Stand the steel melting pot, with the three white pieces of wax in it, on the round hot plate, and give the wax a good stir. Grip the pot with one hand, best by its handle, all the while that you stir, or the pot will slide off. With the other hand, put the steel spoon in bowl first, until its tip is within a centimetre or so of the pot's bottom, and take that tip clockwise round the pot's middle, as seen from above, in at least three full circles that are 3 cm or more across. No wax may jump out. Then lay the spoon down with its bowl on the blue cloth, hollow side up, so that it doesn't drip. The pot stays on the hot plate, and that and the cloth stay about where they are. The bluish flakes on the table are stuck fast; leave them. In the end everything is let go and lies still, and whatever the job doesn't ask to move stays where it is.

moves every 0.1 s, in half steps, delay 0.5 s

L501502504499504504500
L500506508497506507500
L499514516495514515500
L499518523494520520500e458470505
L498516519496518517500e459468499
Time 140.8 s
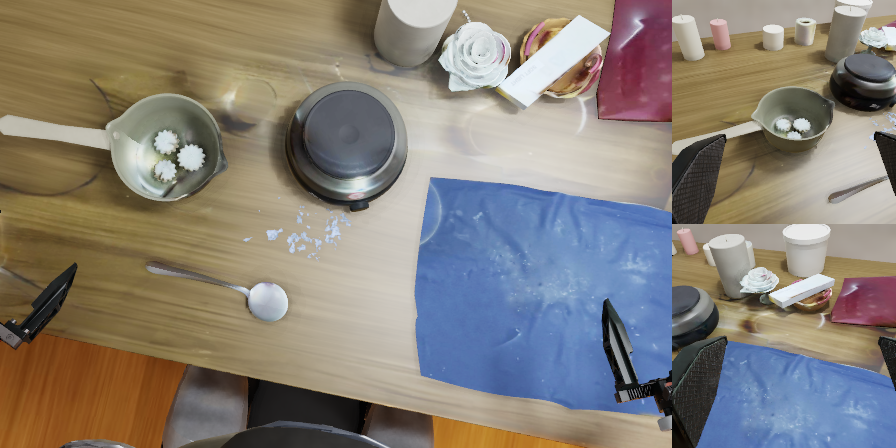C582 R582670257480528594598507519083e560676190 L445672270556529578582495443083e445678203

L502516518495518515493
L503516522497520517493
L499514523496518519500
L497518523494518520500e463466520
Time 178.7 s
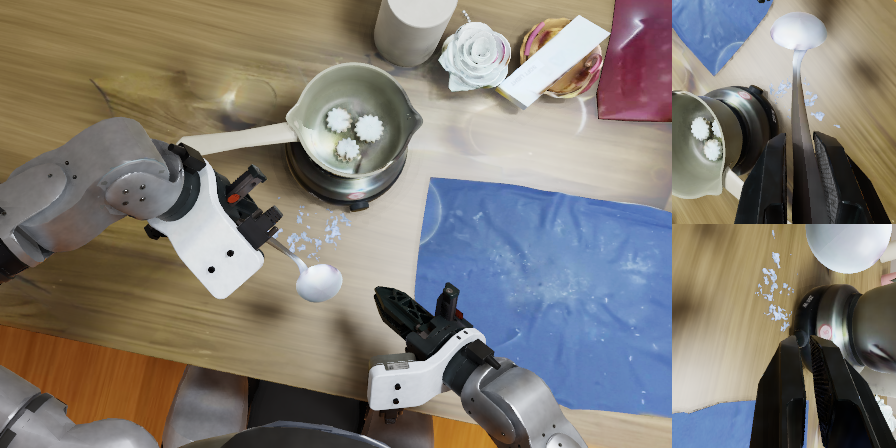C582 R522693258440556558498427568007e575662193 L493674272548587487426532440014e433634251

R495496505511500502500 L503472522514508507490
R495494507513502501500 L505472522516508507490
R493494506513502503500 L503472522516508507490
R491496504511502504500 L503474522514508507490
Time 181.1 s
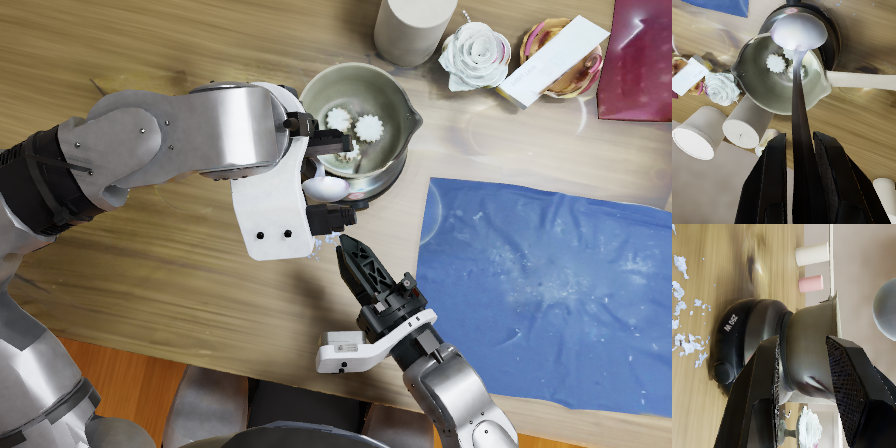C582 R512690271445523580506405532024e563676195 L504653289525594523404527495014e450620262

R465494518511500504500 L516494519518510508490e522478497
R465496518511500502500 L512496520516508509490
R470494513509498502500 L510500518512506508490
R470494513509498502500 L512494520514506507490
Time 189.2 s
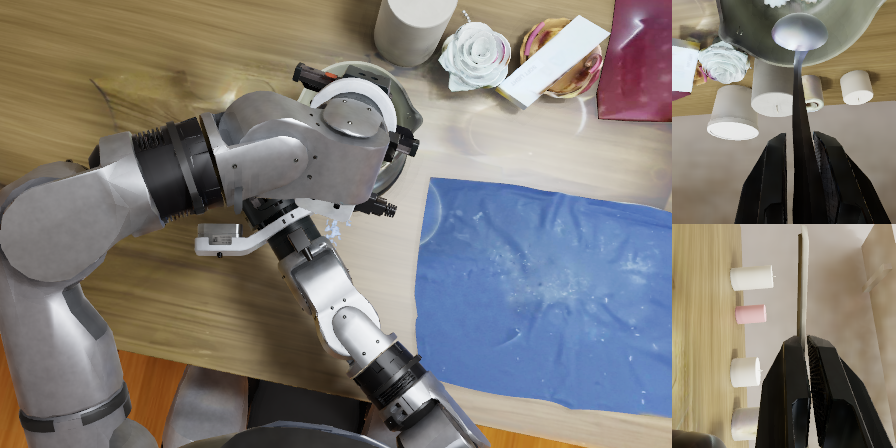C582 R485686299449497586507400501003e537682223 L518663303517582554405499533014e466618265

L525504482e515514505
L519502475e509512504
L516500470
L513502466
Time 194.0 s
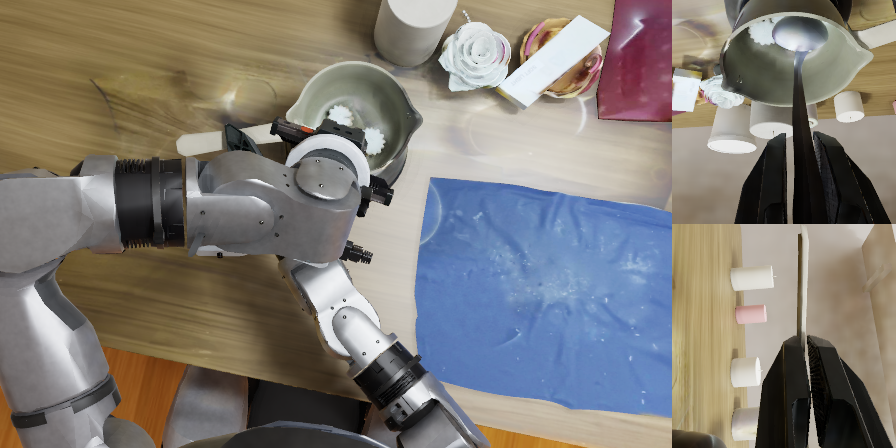C582 R485686299449497586507400501003e537682223 L512669295517582554405499532014e459623266

L510504527
L517502521
L524500517
L528498515
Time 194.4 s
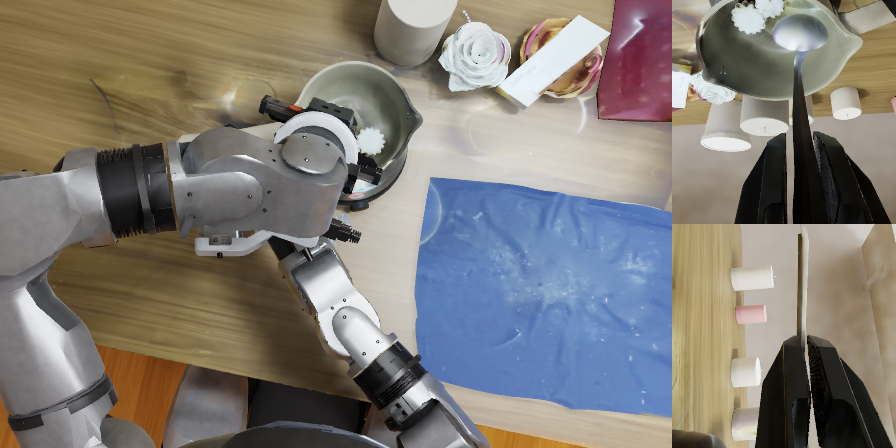C582 R485686299449497586507400501003e537682223 L511669299518582554405499532014e458623266

L526498507
L526498498
L527496494
L526496488
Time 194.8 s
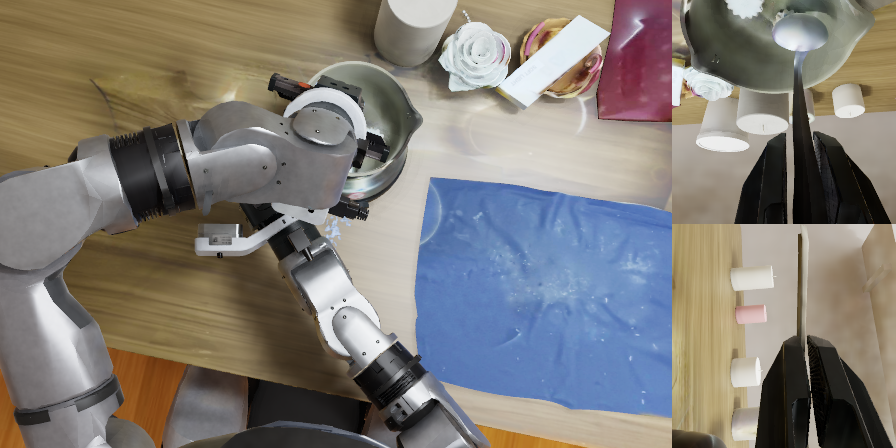C582 R485686299449497586507400501003e537682223 L513670303517583554405499532014e461624267

L522496479
L521496475
L516496468
L509496465
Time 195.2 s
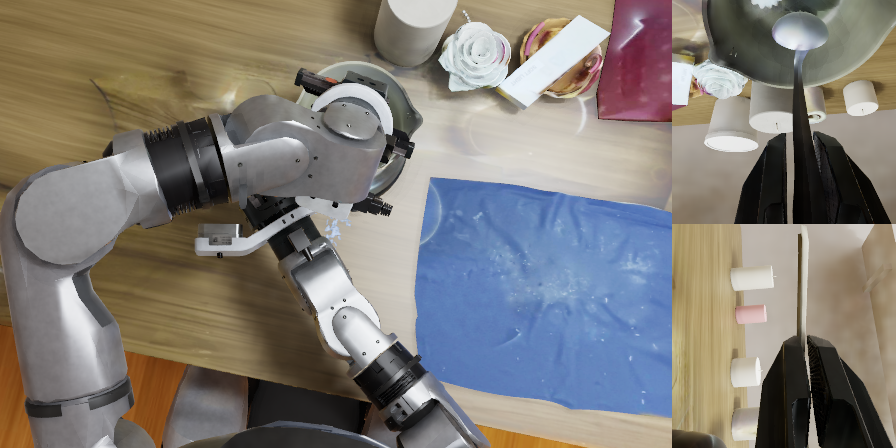C582 R485686299449497586507400501003e537682223 L518670304517583554406498533014e467624268

L504496462
L495496466
L487496468
L483498469
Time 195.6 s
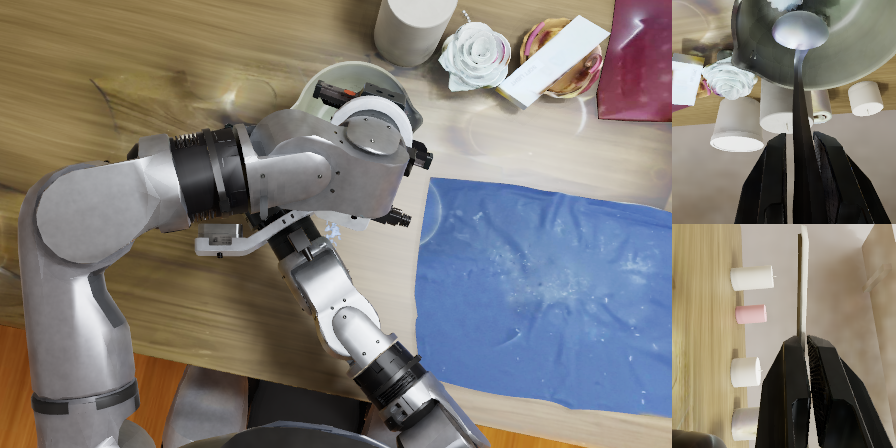C582 R485686299449497586507400501003e537682223 L522670301516582554405498532014e469624268

L478500474
L473502481
L472504485
L474504495
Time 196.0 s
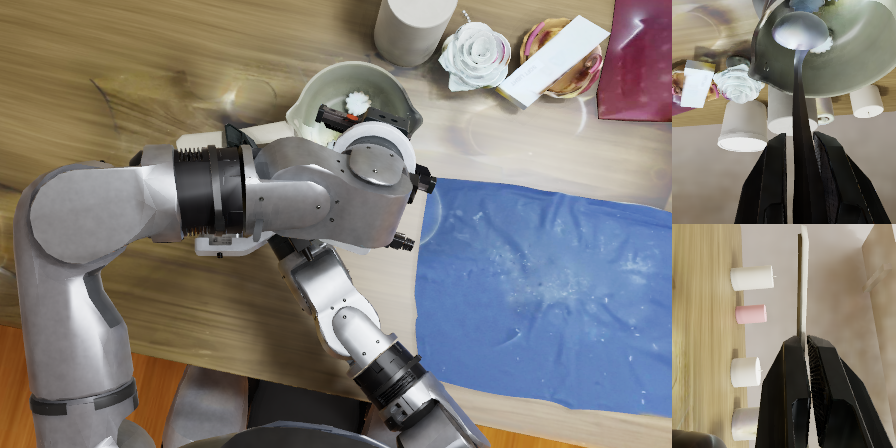C582 R485686299449497586507400501003e537682223 L521669296517582555405498532014e468624268

L474502503
L475502507
L483504514
L488506519
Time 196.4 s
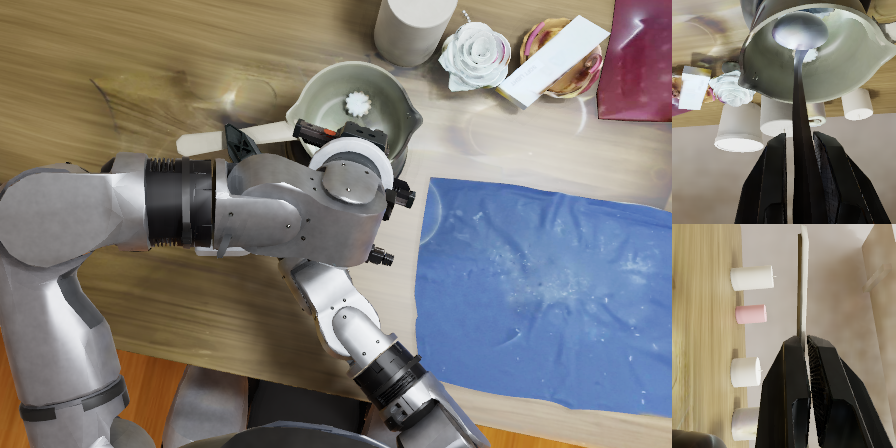C582 R485686299449497586507400501003e537682223 L517669294517582555405498532014e463623267

L487504525
L492504528
L500504529
L506504529
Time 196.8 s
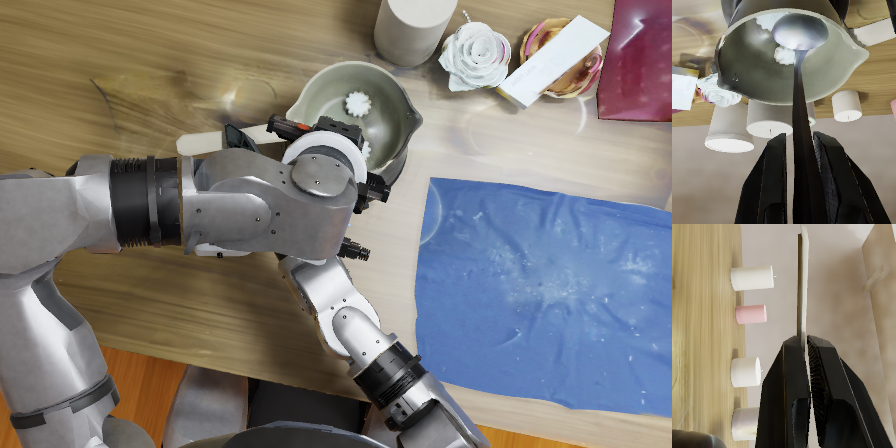C582 R485686299449497586507400501003e537682223 L512669295517582555405499531014e459623266

L515504523
L521502520
L524500517
L525498511
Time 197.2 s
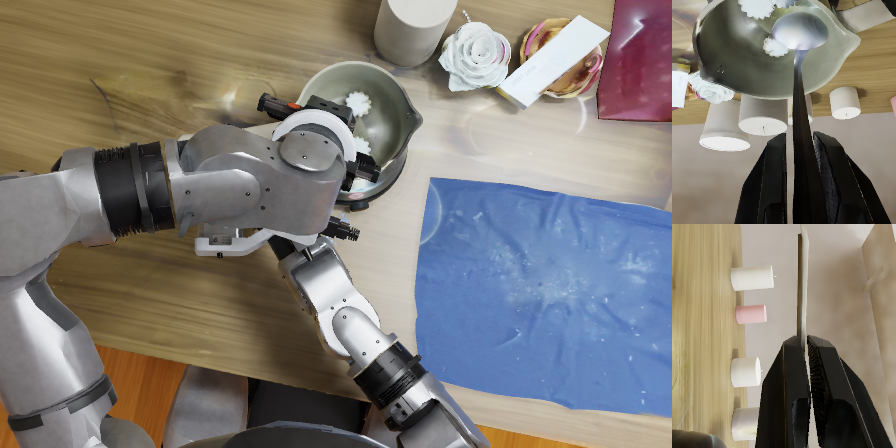C582 R485686299449497586507400501003e537682223 L511669300518582554405499532014e458623266

L529498504
L529498500
L525496493
L523496485
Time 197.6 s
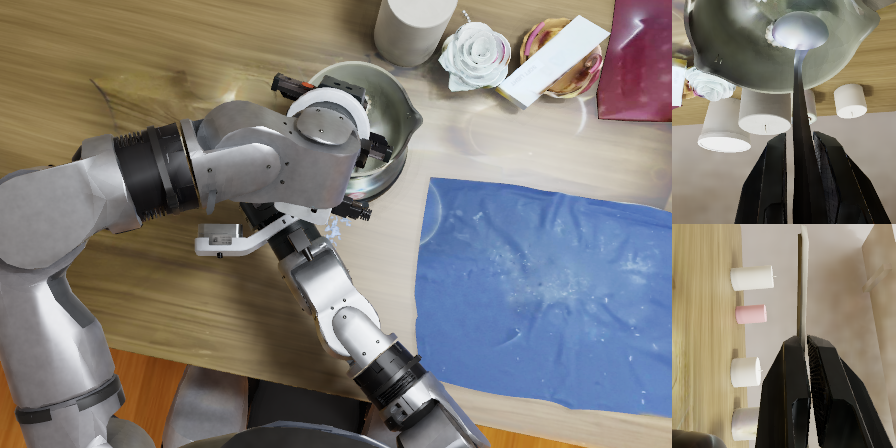C582 R485686299449497586507400501003e537682223 L514670304517583554405499532014e462624267

L522496479
L518496470
L513496465
L511496463
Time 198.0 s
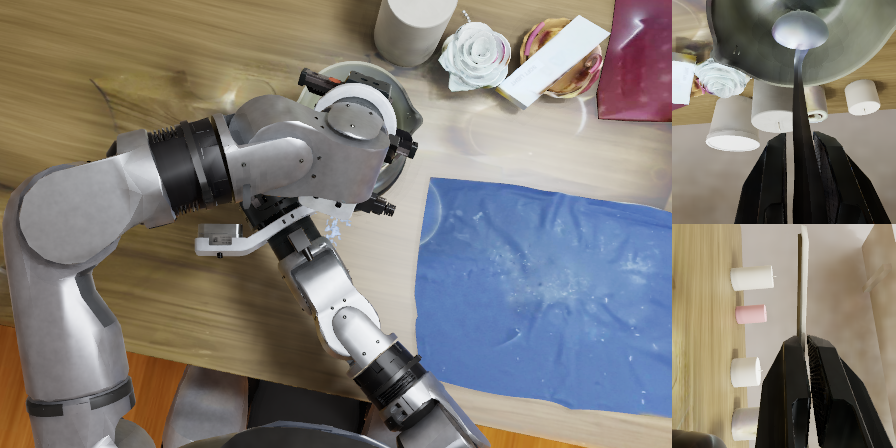C582 R485686299449497586507400501003e537682223 L519670304517583554406498533014e467624268

L501496465
L491496467
L487496468
L482500473
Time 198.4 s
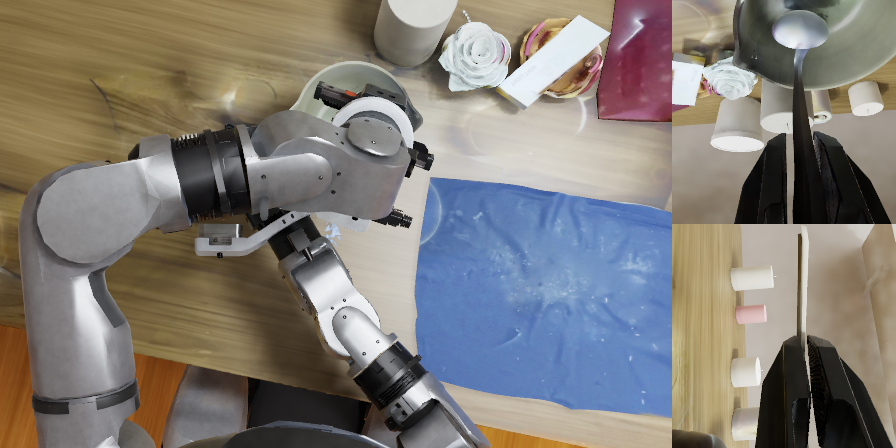C582 R485686299449497586507400501003e537682223 L522670301516582554405498532014e469624268

L477502478
L473502481
L473502489
L473502498
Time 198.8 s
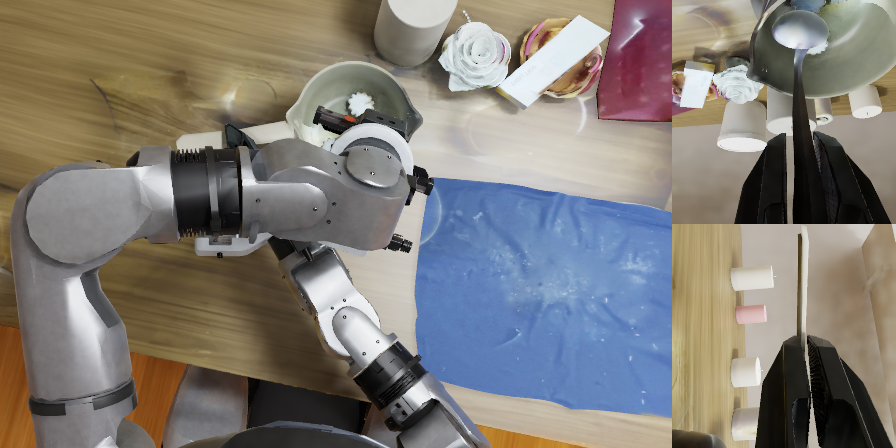C582 R485686299449497586507400501003e537682223 L521669296517582555405498532014e467624268

L474502503
L479504508
L483504518
L486504521
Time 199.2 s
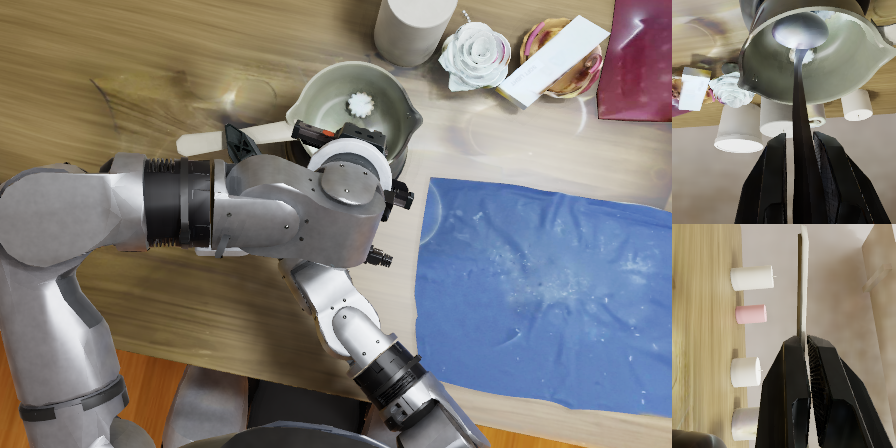C582 R485686299449497586507400501003e537682223 L516669293517582555405498532014e463623267

L491504526
L496506528
L500506529
L508494519
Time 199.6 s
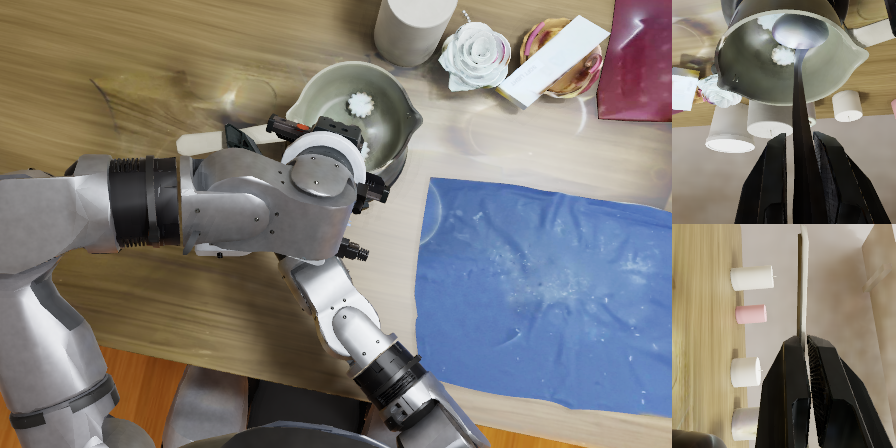C582 R485686299449497586507400501003e537682223 L512669295517582554405499532014e458623266

L512484510
L515474503
L516474499
L513470495
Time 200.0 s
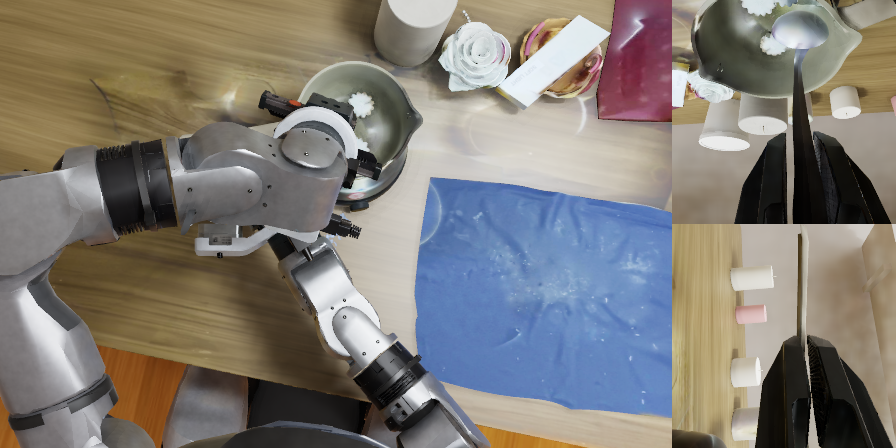C582 R485686299449497586507400501003e537682223 L511669300517582554405499532014e458623266

L510468492
L508466490
L508466490
L508466490
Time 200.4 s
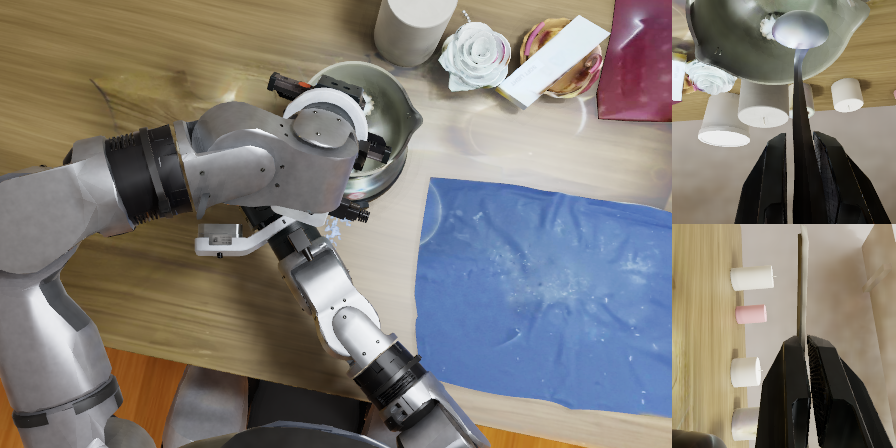C582 R485686299449497586507400501003e537682223 L513666303517582555405498532014e461622266

L508466490
L508466488
L508466488
L506478491
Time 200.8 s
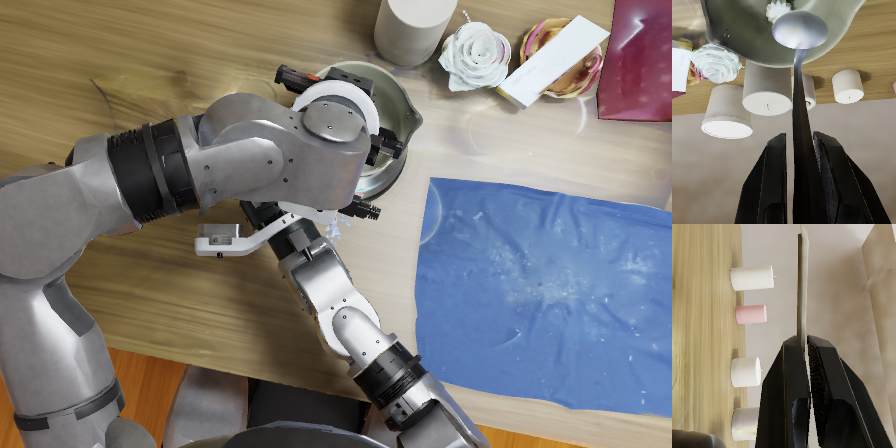C582 R485686299449497586507400501003e537682223 L514661302517582555405498532014e462619265

L505490493
L503496495
L503498495
L503498495
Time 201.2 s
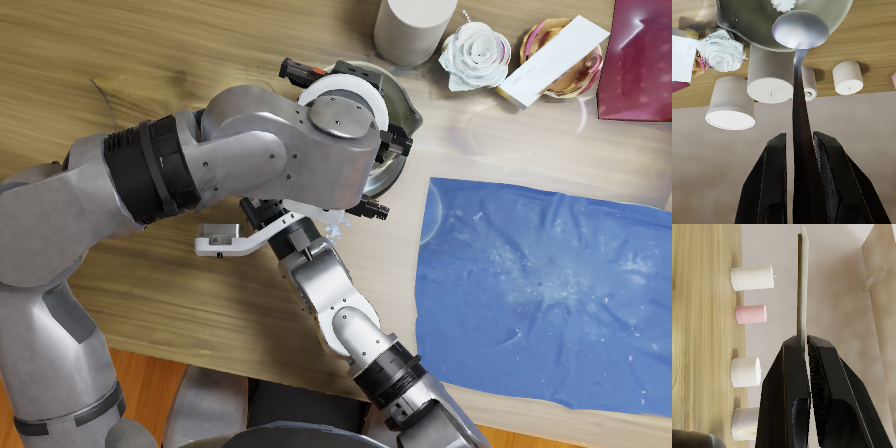C582 R485686299449497586507400501003e537682223 L515655301517582555405498532014e463616265

L503498495
hold
hold
hold
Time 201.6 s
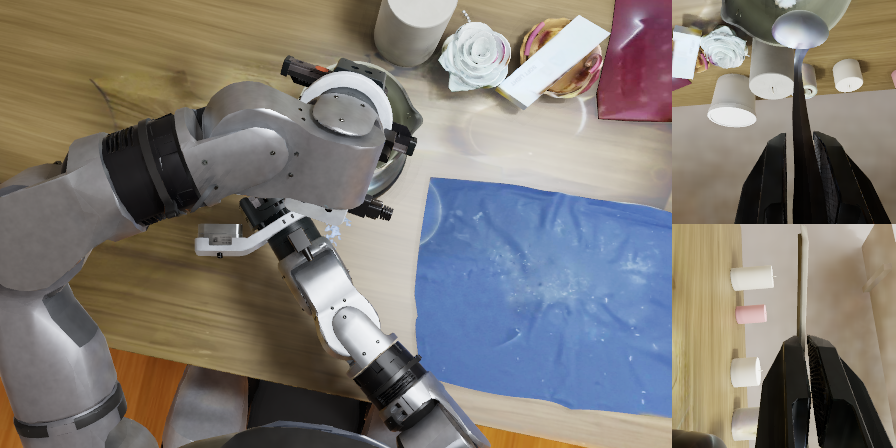C582 R485686299449497586507400501003e537682223 L515653301517582554405498532014e464615264

hold
hold
R500500500500500500529
R500500500500500500529 L502500498500498498490
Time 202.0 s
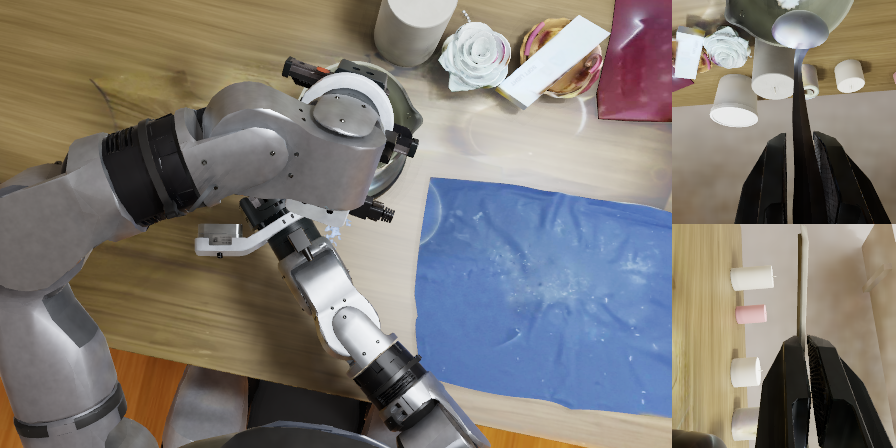C582 R485686299449497586507400501003e537682223 L516652300517582554405499532014e464615264

R502490491504498501519 L503498493499500496490
R504482481507496503500 L502496491499500494490
R503480477507496503500 L501498494
R503480475507496503500 L503498493
R505480476507498503500 L501500496499500496490
R509480474506498501500 L501498496
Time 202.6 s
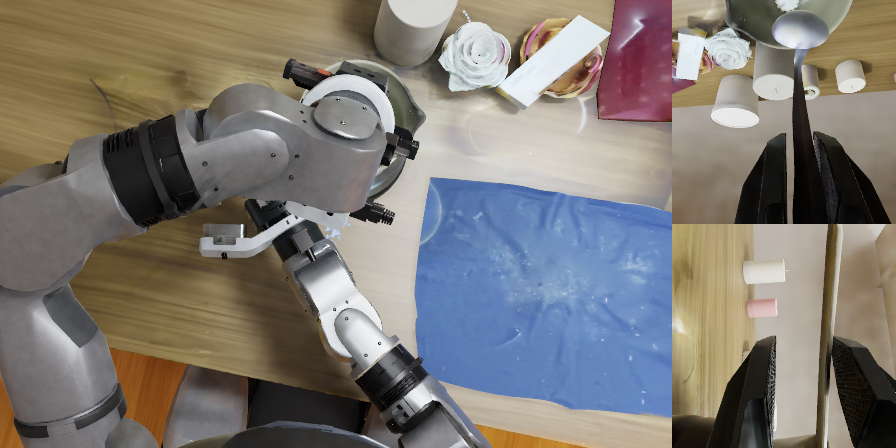C582 R486689299450502587505400505029e537682222 L516652300518582554405499533014e464615264

R509480474506498501500 L501498496
R510480471507498503500 L501500496499500496490
R510480471507496503500 L501500496
R506480480507496503500
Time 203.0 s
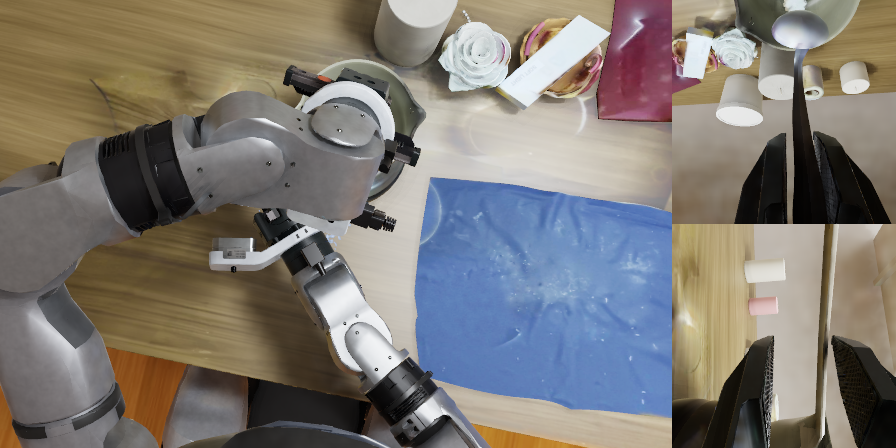C582 R489690295450502587506400505030e540683218 L516652298520582553406501533014e463615264

R506478482507496503500 L502502498
R510480481 L502502498
R518482480503498503500 L502500498499500496490
R519480482 L500500498e495492495
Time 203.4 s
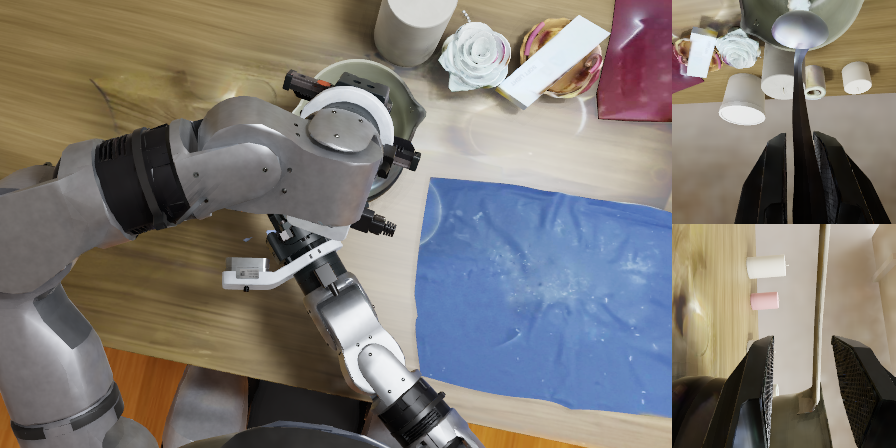C582 R492690290451502587506400505030e543684213 L517652298521582553406503533014e462615264

R521478481503500505500 L499500496e495492495
R521480481503500505500 L497504497
R523480481503500505500 L498508498498498498490
R517480486505500505500 L498504500
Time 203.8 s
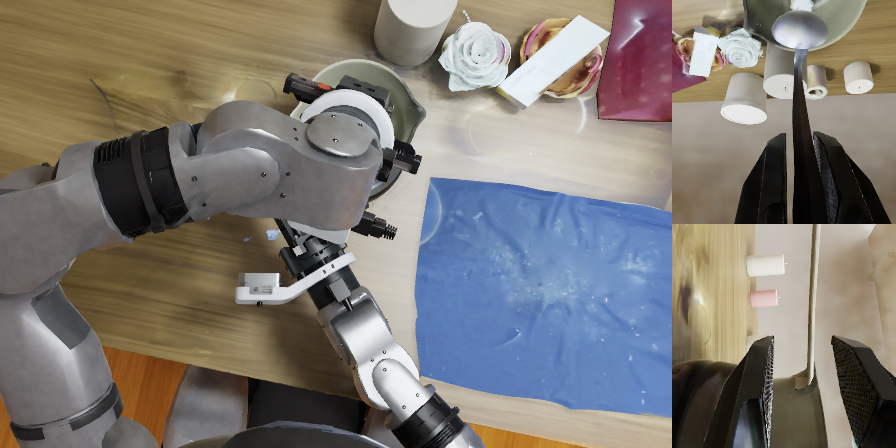C582 R495689287450501587506400505030e546684210 L517651297522582553406503533014e462615264

R517480486505500505500 L498504500
R519480486505500505500 L500504498498500498490
R523480485 L500504498
R525480484503498505500 L500502498
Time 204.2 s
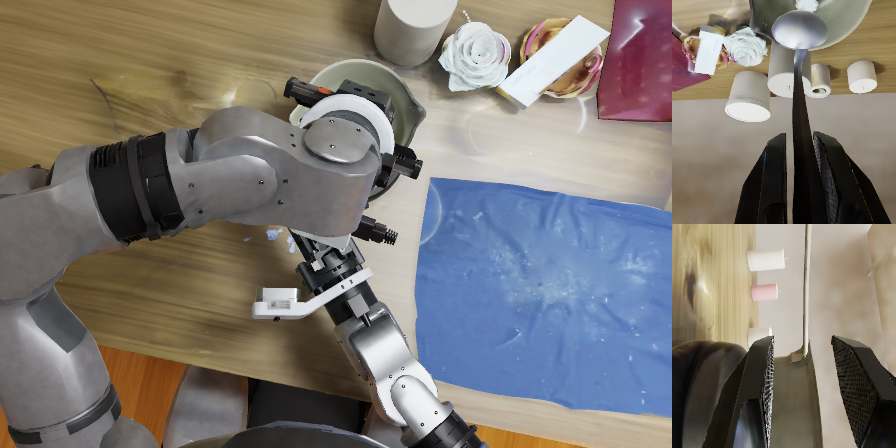C582 R500689283450502587507400506030e550683206 L517651296524581553406505534014e462614263

R525480484503498505500 L499502496500500498490
R525478484503500505500 L499502496
R525480484503500505500 L501502496499500496490
R524480487503500505500
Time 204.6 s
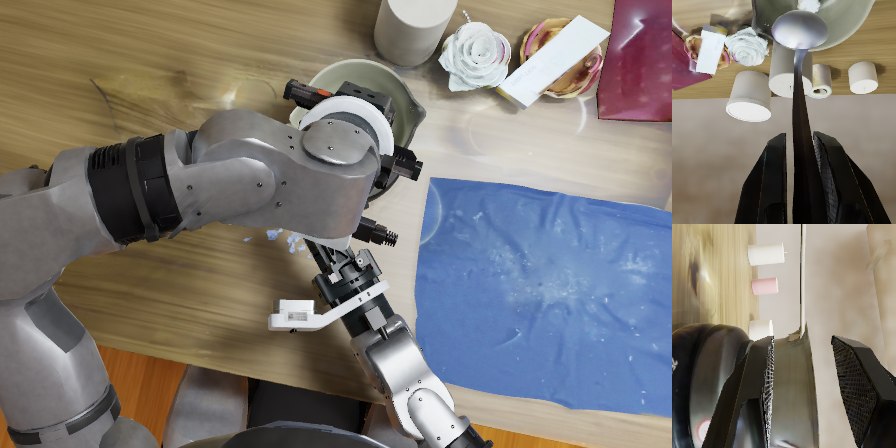C582 R504688280451502587507400506030e553682202 L517651296524581553406506534014e461614263

R524480489503500505500 L502500498
R527480490504502507500 L502500498
R531482491504502507500 L501500496499500496490
R531482493502502508500
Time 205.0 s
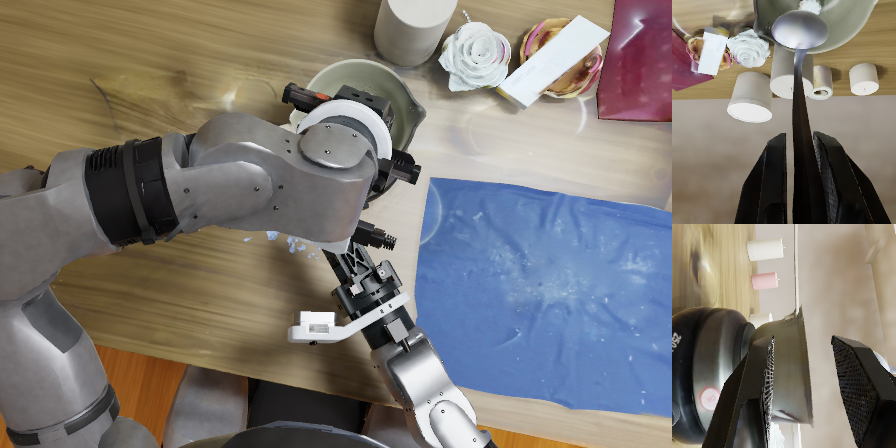C582 R509687277451502587509401508030e556680199 L517651295525581553406506534014e461614263

R531482493501500506500 L501500496
R531482491501500506500
R531482491501502506500 L502502498497500497490
R525482495503502505500 L502500498
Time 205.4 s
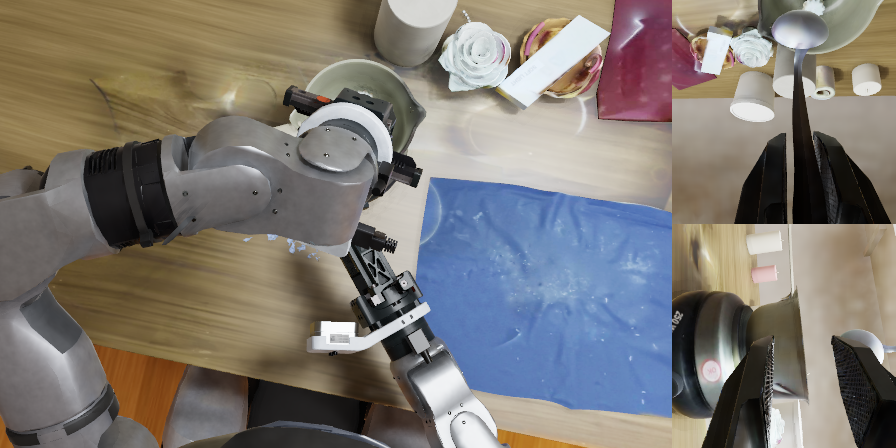C582 R514687275452502588511401509030e560678195 L518651294526581553406508535014e460614263

R526484498504502507500 L501502496499500494490
R531484500502502508500 L502504491
R535488499499502506500 L504506491499500494490
R537490500499504506500 L504506491
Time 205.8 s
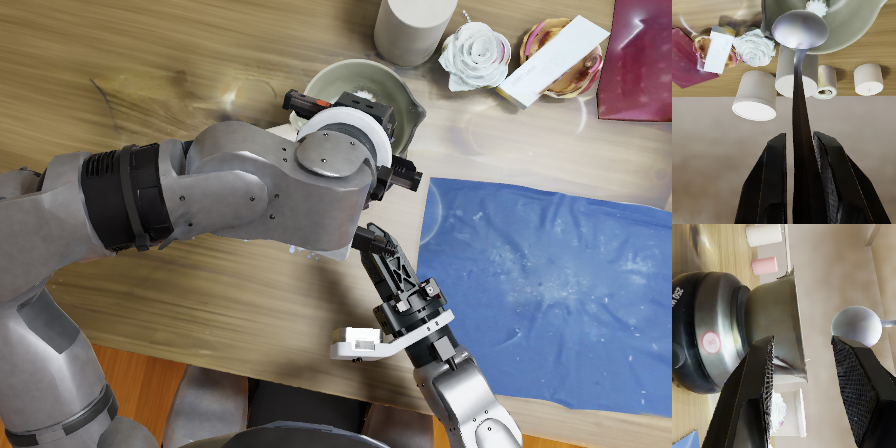C582 R520686273453503588513401511030e563675193 L518650294527581553407509535014e460614263

R535488503499504506500 L503506493499500494490
R537488502499504506500 L503504493499502494490
R537488502499504506500 L503504493499502494490
R535488503499504506500 L505504493
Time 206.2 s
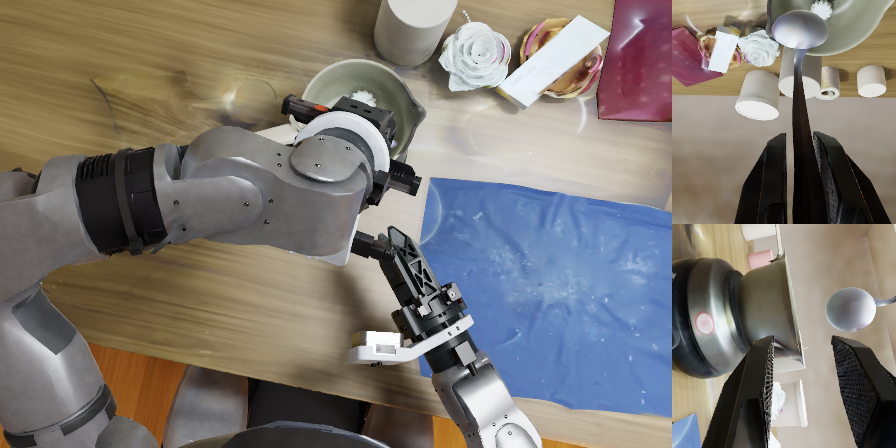C582 R524685272454503589516402511030e566672192 L518650292529580552407511535014e459614262

R535488503499504506500 L504506489498500492490
R537488502499504506500 L505510485498502490490
R539488502499504506500 L506510482498502490490
R540488504499504506500 L508510482500502490490
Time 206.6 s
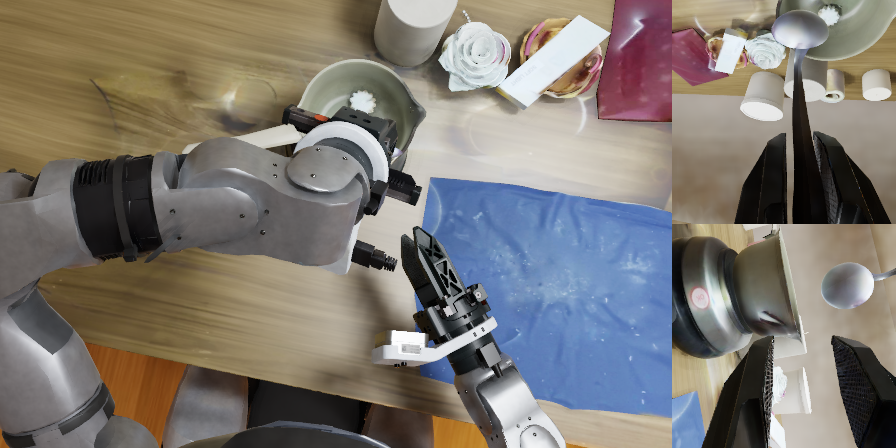C582 R530685272455504589519403514030e569669191 L519651291532580551408514536014e458615262

R540488504499504506500 L508510482500502490490
R540488504499504506500 L506510482499502488490
R542488503499504506500 L508508482499502488490
R540488504501504506500 L507508484500502490490
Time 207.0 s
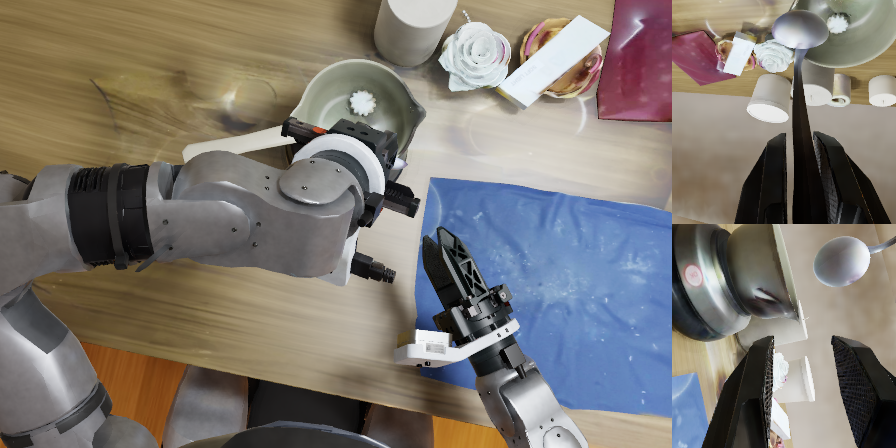C582 R536684272457505590522404516030e571667190 L519652288535579550409518536014e457615262

R540486504501504506500 L509508484500502490490
R540486504499504506500 L507510484499502488490
R542486503499504504500 L508510482499502488490
R542486503499506504500 L508512482499502488490
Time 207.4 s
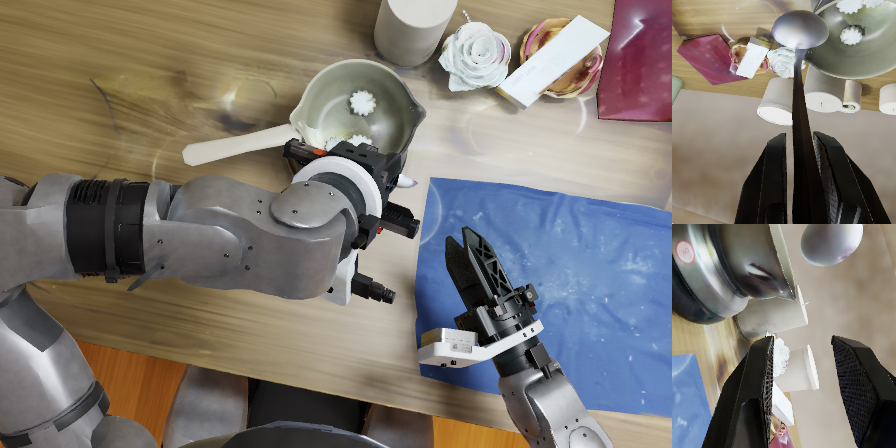C582 R541684272458506591526405518030e573664190 L521654284541577549410524537014e455617262

R544486503501506504500 L510510481499504488490
R544486505501506506500 L508510482499504488490
R544486505501506506500 L508510482501502485490
R542484505501504506500 L508510482501502487490e495526507
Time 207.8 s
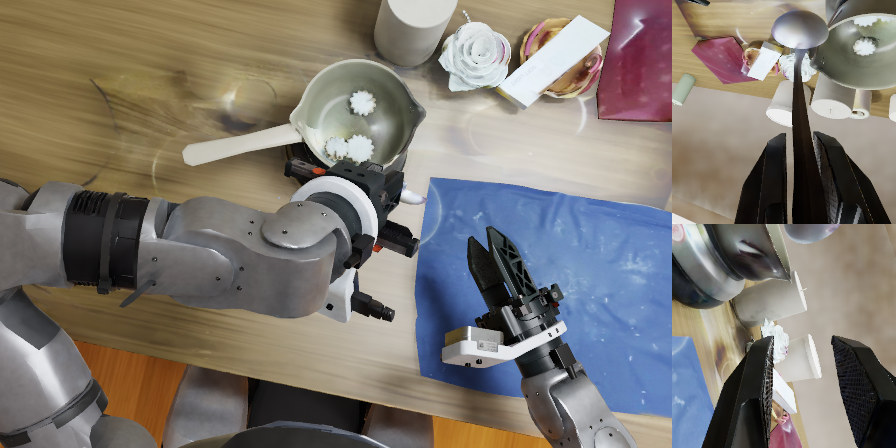C582 R547684272459507591529407520030e575661190 L522655281546575547412529538014e454618263

R542482505501504504500 L507512486499502488490
R542482505501504504500 L508512488499502488490
R544484505501506504500 L508514488501504485490
R544484505501506504500 L508516488501504485490
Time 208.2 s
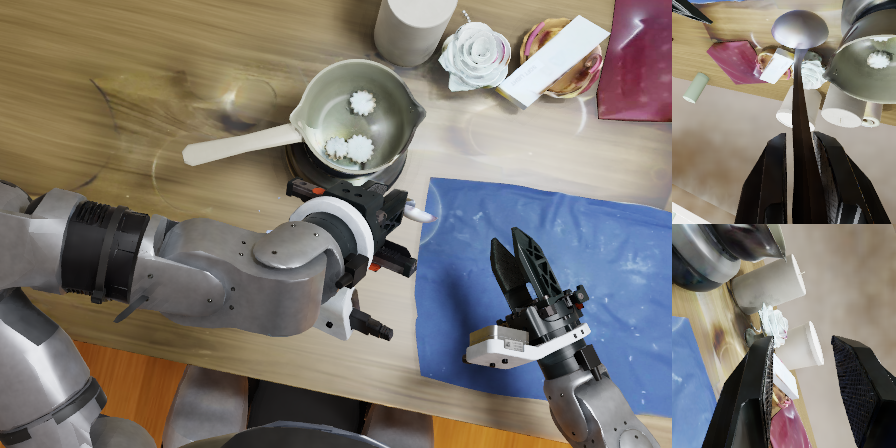C582 R553684272461508592533408523030e576659190 L523657277552573546415535540014e453620263

R544482505501506504500 L505520487499504488490
R544480507501506504500 L505520487499504488490
R546482506501506504500 L505520487499504488490
R540482506 L506516489500504490490
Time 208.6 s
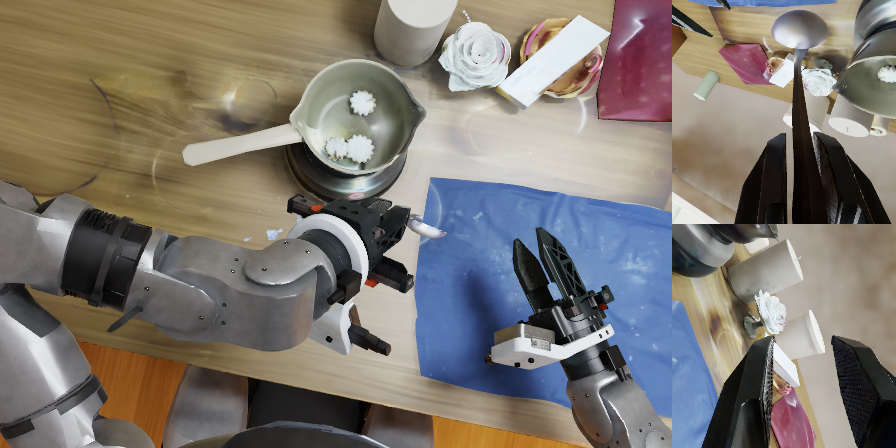C582 R559683272462509592536410524030e578657191 L524659274557569544418542540014e452624264

R534482505502504502500 L506520489499504488490
R530482506502504502500 L505526487499504484490e490550502
R532482505502504502500 L507532484498506482490e488558501
R532484505502504502500 L509526484502508481490
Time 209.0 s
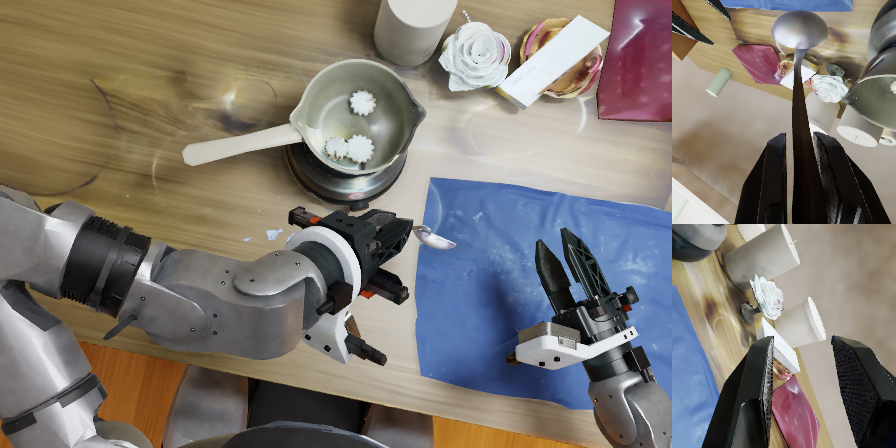C582 R564683272464511592539412526030e578655191 L525662272563565543422548541014e451628265

R531484504500504502500 L511518485504508479490
R526484505 L507518484501506485490
R517484504e500502500 L507520484499506486490
R513484505 L508522482499508484490
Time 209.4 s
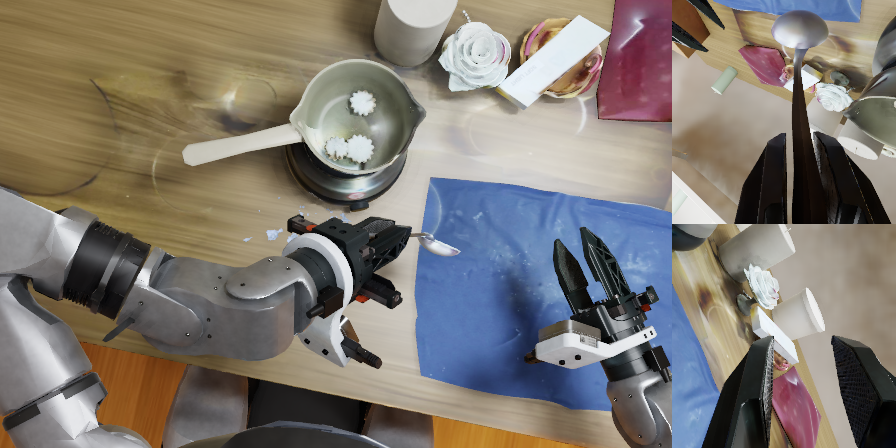C582 R569682272465511593542413527030e579655192 L525667271567562541426554540014e450634265

R513482505506502499500 L506530482498508482490
R511482506505502497500 L508528482498508482490e486550483
R511484506506504499500 L508528480498506482490e488550480
R509486504506502499500 L507516484501506485490
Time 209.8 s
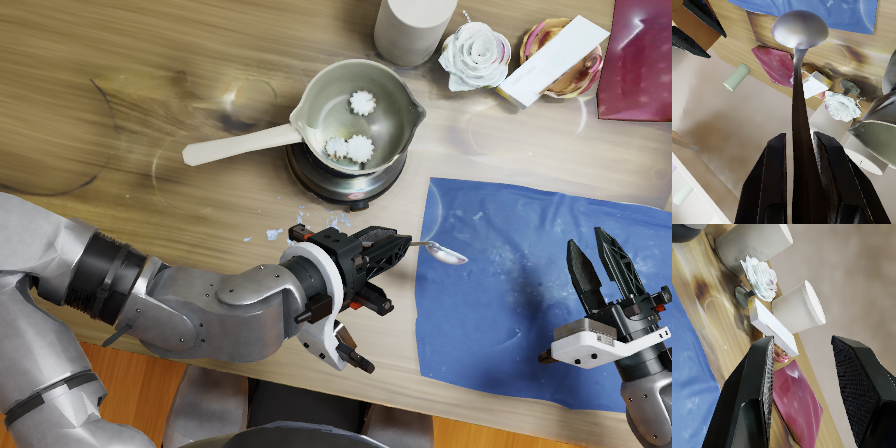C582 R571683272465513593543414528030e579654193 L526671270574555540432561542014e448641264

R505490503 L509510486503508485490
R502494502 L506520482501508484490
L506530478498506482490
L507528476498506480490
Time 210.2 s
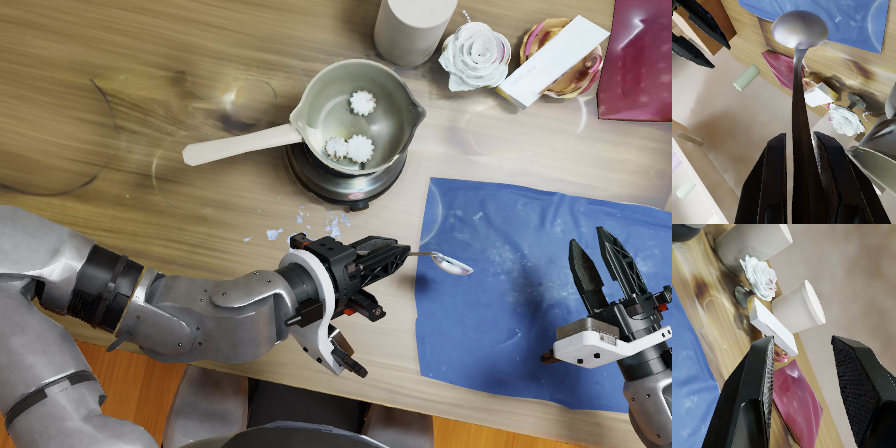C582 R572682272465513593543414528030e579655193 L527677268579549537439567541014e447648262

L508526478498508480490
L506516480499506486490
L506518478497506486490
L505520476497508484490
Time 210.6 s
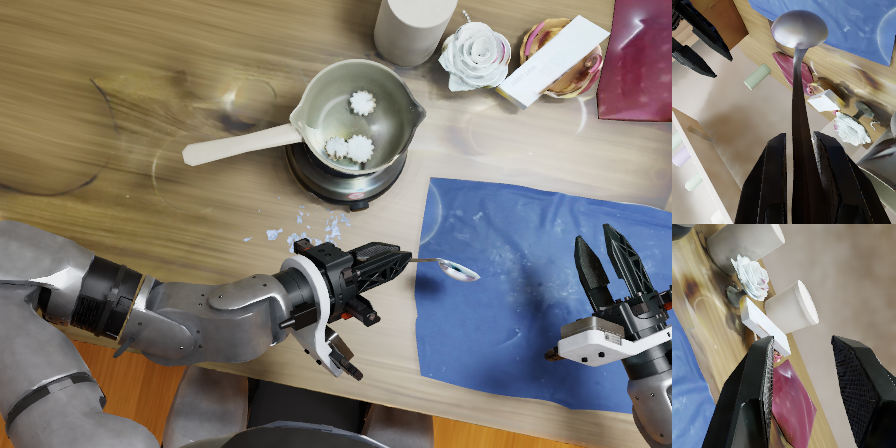C582 R573681272466511593543414526030e579655193 L528681267584542535446572543014e445653260

L505524476497508484490
L506522478497508484490
L505518476497506486490
L504518479497506488490
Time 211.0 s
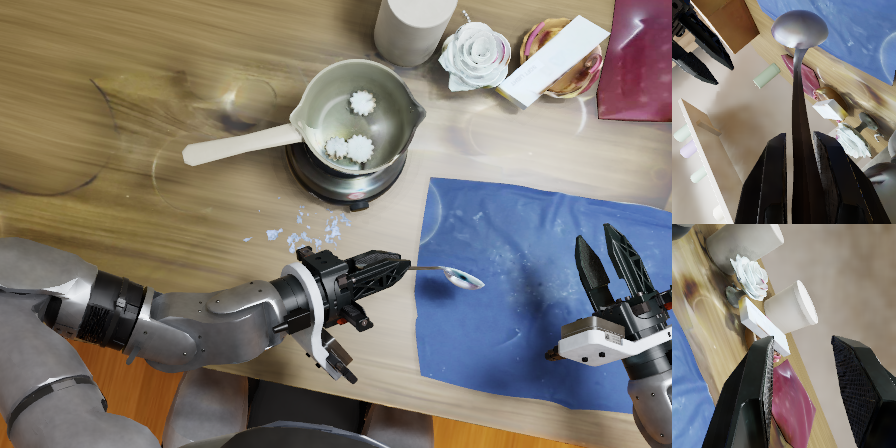C582 R573680272466511593543413526030e579655193 L529686266588535533453577544014e445658257

L503512477497506488490
L504512479496506491490e498520482
L504512479496504493490
L504510481496506493490
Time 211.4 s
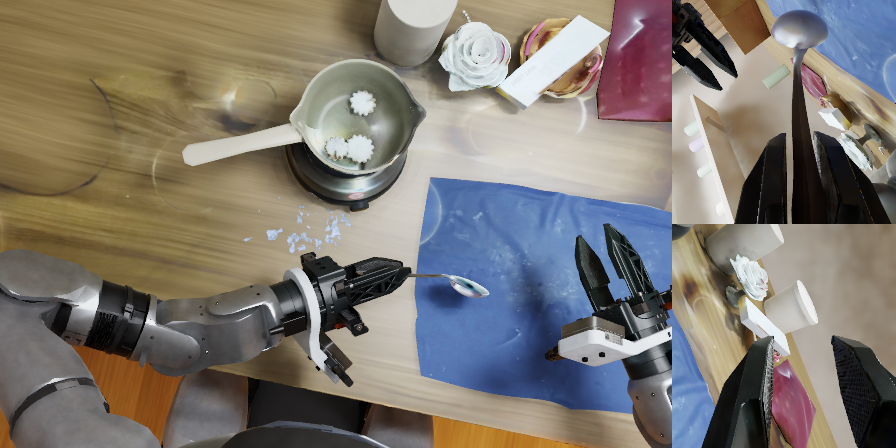C582 R573680272466511593543413526030e579655193 L530690264591528531460580544014e445662255

L504504483498506492490
L504506481497504495490
L504508479495504495490
L504508479496504493490
